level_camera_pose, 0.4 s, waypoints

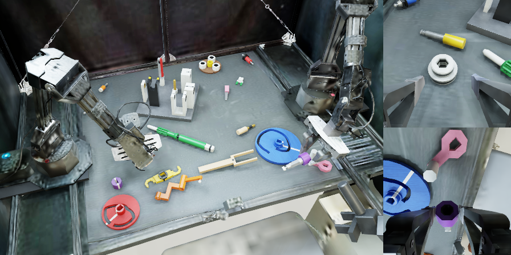R 353 787 585, -29 95 -11, 34 0 -94, 34. L -199 825 680, -30 55 78, 93 -1 37, 60. Camera 864, 0 74 67, 100 0 0
R588697396471595489534500406034 L450706420470555578593499537060

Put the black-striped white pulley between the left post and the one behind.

R588697396471595489534500406000 L449707420470554579593499536060
